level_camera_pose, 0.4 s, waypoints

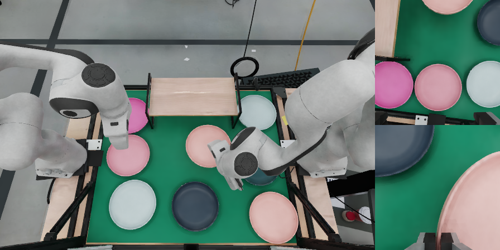R 133 895 213, -12 97 22, -47 -25 84, 5. L -215 693 301, -4 100 -2, 13 -1 -99, 78. Camera 1007, 0 92 40, 100 0 0
R533724303488597522453475584005 L446673325496600498513499401078

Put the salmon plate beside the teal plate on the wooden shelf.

R530714301488597523455474585000 L448679322496600501523502403030
